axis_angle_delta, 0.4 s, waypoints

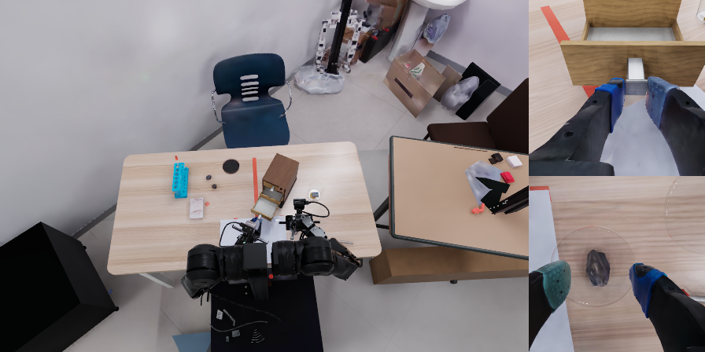R 234 -173 72, 31 -4 -95, -6 -100 2, 41. L 256 -5 90, 84 -49 -22, -50 -86 0, 14. Camera -188 -4 1346, 46 -3 -89, -7 -100 -1

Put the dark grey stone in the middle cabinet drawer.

right position: -1.6 1.1 -0.7; rotation: 0.72 0.08 -0.69 1.5; gripper: 4.1
left position: 0.0 0.0 0.0; gripper: 0.0
